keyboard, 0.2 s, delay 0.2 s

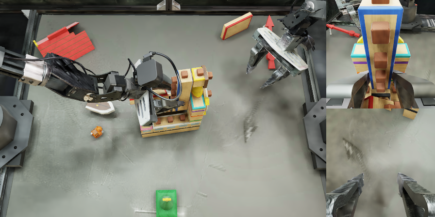R 249 743 396, -33 89 -32, -56 9 83, 49. L 38 700 325, 89 44 13, 14 0 -99, 31. Camera 839, 0 92 38, 100 0 0

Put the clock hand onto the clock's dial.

R> d9 f3 w6 i4 q4 l1 L> x31
